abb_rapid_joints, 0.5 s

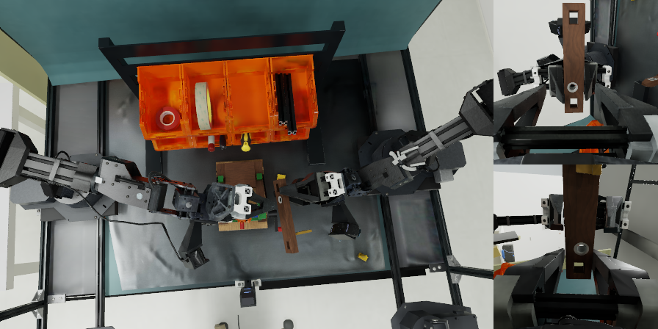R joints 25 -16 55 20 -65 -110, -109 -91 360, -10 92 39, -3 -39 92, 28. L joints -19 -2 0 18 30 68, -138 -42 386, -15 -89 -44, 3 44 -90, 55. Camera -198 -10 1043, 22 -1 -98, -8 -100 0
T_ROB_R: MoveAbsJ [25.1,-15.8,55.3,19.6,-65.0,-110.0], vmax, fine, tool0;
T_ROB_R: g_MoveTo 27.5;
T_ROB_L: MoveAbsJ [-18.6,-2.1,-0.1,17.8,29.8,67.7], vmax, fine, tool0;
T_ROB_L: g_MoveTo 54.5;

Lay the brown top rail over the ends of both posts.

T_ROB_R: MoveAbsJ [25.0,-15.8,53.9,19.7,-65.5,-109.2], vmax, fine, tool0;
T_ROB_R: g_MoveTo 0.0;
T_ROB_L: MoveAbsJ [-18.9,-2.0,-1.1,17.4,29.6,67.5], vmax, fine, tool0;
T_ROB_L: g_MoveTo 55.3;
